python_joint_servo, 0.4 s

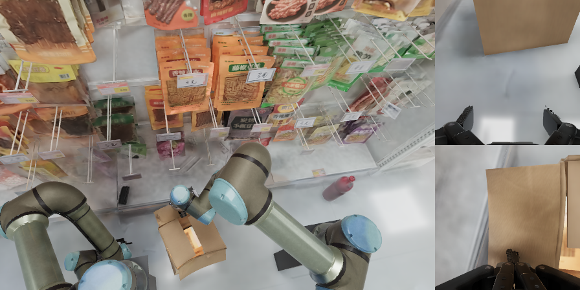R joints 139 -25 100 -174 -95 -58, 316 165 265, 13 4 -99, -95 -29 -14, 0. L joints 119 18 111 -202 -128 -55, 177 432 56, 8 -66 -75, -100 -5 -7, 88. Camera -61 162 1539, 47 -17 -86, -19 -98 9
right.servo_j([2.423, -0.428, 1.753, -3.029, -1.654, -1.010])
right.gripper.move(0.000)
left.servo_j([2.077, 0.316, 1.936, -3.523, -2.239, -0.968])
left.gripper.move(0.088)

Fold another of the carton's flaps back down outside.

right.servo_j([2.405, -0.396, 1.712, -2.934, -1.591, -1.021])
